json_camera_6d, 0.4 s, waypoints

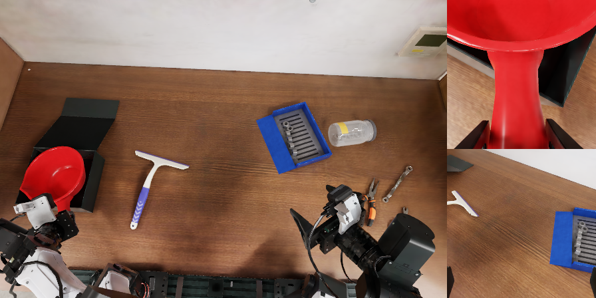R 192 115 603, -47 -52 71, 85 -48 21, 95. L -440 191 780, -19 -19 96, 90 -43 9, 38. Camera 901, 1 -38 -92
{"right": {"position": [0.192, 0.115, 0.603], "rotation": [-0.227, -0.708, -0.669, 0.853, -0.476, 0.213], "gripper": 0.095}, "left": {"position": [-0.440, 0.191, 0.780], "rotation": [-0.397, -0.882, -0.254, 0.898, -0.431, 0.093], "gripper": 0.038}}

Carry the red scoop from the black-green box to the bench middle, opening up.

{"right": {"position": [0.225, 0.066, 0.598], "rotation": [0.010, -0.873, -0.487, 0.919, -0.184, 0.349], "gripper": 0.095}, "left": {"position": [-0.431, 0.132, 0.676], "rotation": [-0.347, -0.892, -0.289, 0.914, -0.391, 0.110], "gripper": 0.000}}
